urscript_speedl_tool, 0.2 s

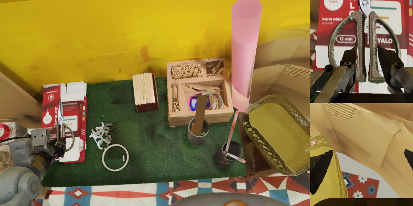R 526 737 243, -19 62 76, 97 2 22, 92. L -381 846 192, -6 83 56, 99 0 11, 27. Camera 873, -7 94 35, 100 7 0

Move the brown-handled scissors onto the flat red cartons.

speedl(in_tool([0.000, 0.000, 0.000, 0.00, 0.00, 0.00]), a=5) # right
rq_move(0) # right
speedl(in_tool([0.028, 0.003, -0.038, 0.01, -0.01, 0.02]), a=5) # left
rq_move(135) # left
